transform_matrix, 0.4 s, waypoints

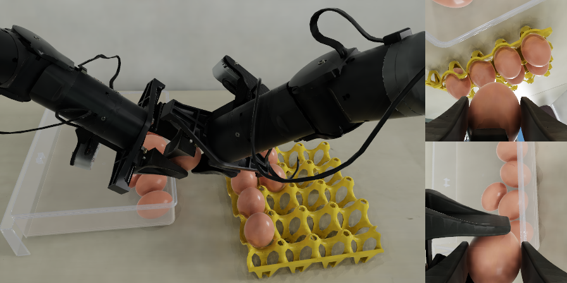R 353 34 136, 33 65 -68, 7 -74 -67, 42. L 357 42 132, 6 -73 -68, 94 -19 29, 42. Camera 14 3 457, 75 -1 -66, -1 -100 1
right matrix: 0.940 0.068 0.334 0.353 -0.178 -0.738 0.651 0.034 0.291 -0.672 -0.681 0.136; gripper: 0.042
left matrix: 0.345 0.937 0.059 0.357 0.650 -0.193 -0.735 0.042 -0.677 0.292 -0.676 0.132; gripper: 0.042

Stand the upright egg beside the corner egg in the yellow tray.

right matrix: 0.940 0.068 0.333 0.356 -0.178 -0.737 0.652 0.035 0.290 -0.672 -0.681 0.135; gripper: 0.036
left matrix: 0.344 0.937 0.060 0.357 0.650 -0.192 -0.735 0.042 -0.677 0.292 -0.675 0.132; gripper: 0.055
